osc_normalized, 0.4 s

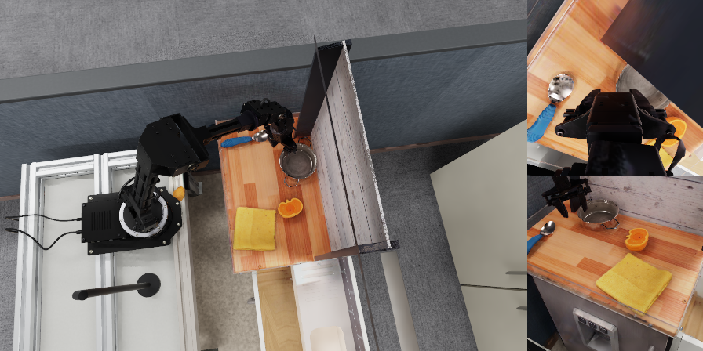R 350 136 53, 11 -15 -98, 65 -74 19, 37. Camera 262 -163 887, 4 26 -96, 99 -13 0

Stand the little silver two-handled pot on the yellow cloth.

[0.030, -0.043, -0.081, 0.001, -0.007, -0.016, -0.34]
